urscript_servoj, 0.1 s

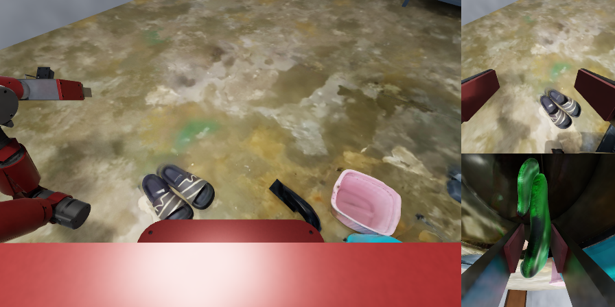R joints 62 -61 -14 -52 56 78 82, 20 -852 151, 34 5 -94, -15 99 0, 30. L joints -120 -85 111 -140 4 123 -20, 564 437 608, 73 4 -68, 3 -100 -2, 92. Torso joints 110. Base. Camera 95 1 1008, 56 0 -83, 0 -100 0
servoj([1.0825, -1.0625, -0.2390, -0.8989, 0.9698, 1.3678, 1.4249]) # right
rq_move(173) # right
servoj([-2.1015, -1.4788, 1.9370, -2.4477, 0.0656, 2.1517, -0.3409]) # left
rq_move(1) # left
set_torso([0.110])
set_base([0.000, 0.000, 0.0000])

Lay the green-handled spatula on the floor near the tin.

servoj([1.0654, -1.0629, -0.2373, -0.9385, 0.9782, 1.3911, 1.4500]) # right
rq_move(255) # right
